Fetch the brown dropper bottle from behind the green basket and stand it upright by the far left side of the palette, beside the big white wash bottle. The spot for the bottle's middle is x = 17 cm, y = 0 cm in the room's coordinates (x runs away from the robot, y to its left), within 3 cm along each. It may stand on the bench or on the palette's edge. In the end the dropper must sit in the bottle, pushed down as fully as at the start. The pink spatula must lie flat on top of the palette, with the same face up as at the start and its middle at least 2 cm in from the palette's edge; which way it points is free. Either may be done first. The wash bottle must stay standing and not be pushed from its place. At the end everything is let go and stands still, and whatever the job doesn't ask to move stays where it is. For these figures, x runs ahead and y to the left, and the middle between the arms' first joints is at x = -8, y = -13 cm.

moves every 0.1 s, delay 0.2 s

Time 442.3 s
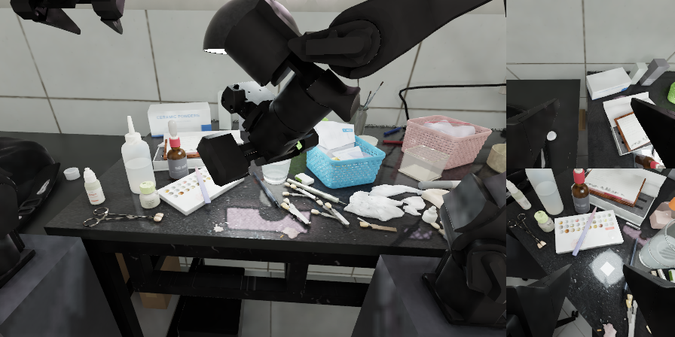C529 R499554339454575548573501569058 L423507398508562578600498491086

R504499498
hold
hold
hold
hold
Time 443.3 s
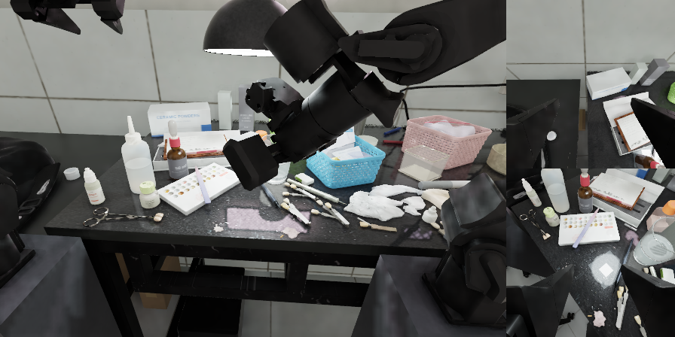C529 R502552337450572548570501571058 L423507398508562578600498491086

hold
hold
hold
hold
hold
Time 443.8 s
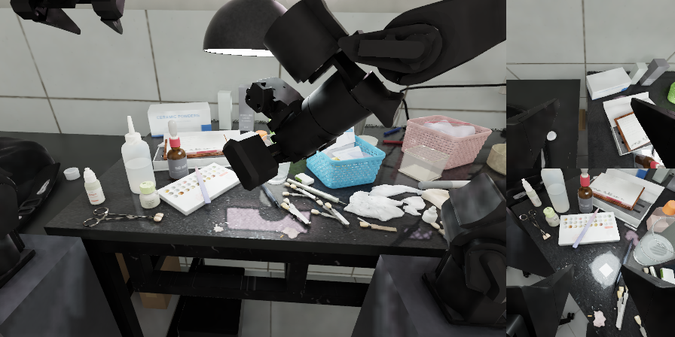C529 R502552337450572548570501571058 L423507398508562578600498491086

done
